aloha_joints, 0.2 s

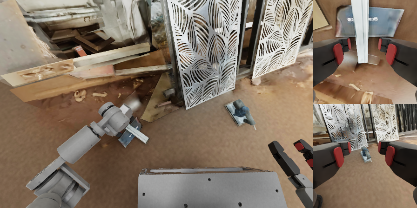R joints 20 -107 93 113 -35 30 -158, 278 -434 318, 93 2 -38, 2 -100 0, 106. L joints -112 -71 141 -82 -25 83 84, 434 404 18, 3 5 -100, -76 65 1, 106. Camera 261 199 941, 35 -2 -94, -2 -100 2
[-1.947, -1.237, 2.459, -1.424, -0.442, 1.448, 1.460, 1.00, 0.343, -1.874, 1.630, 1.965, -0.618, 0.519, -2.764, 1.00]

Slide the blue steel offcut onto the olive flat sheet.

[-1.927, -1.242, 2.458, -1.452, -0.424, 1.466, 1.401, 1.00, 0.343, -1.874, 1.630, 1.965, -0.618, 0.519, -2.764, 1.00]
